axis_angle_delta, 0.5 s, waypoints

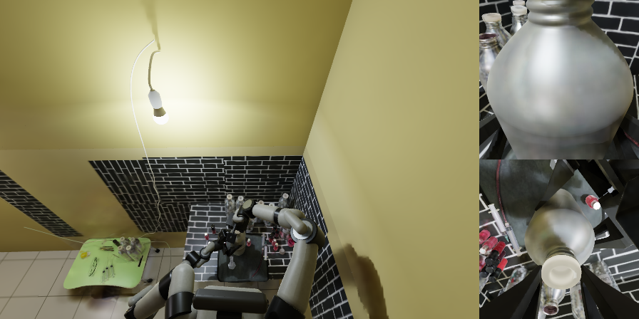R 374 1 277, 0 1 -100, 29 96 1, 34. L 369 7 171, 42 -89 -19, -90 -43 1, 86. Camera -97 -24 1279, 70 3 -72, 5 -100 1

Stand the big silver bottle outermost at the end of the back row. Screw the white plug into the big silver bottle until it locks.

right position: -0.2 -0.3 0.0; rotation: -0.01 0.01 -1.00 37.0; gripper: 2.7
left position: -0.2 -0.3 0.3; rotation: 0.01 -0.04 1.00 9.4; gripper: 6.0
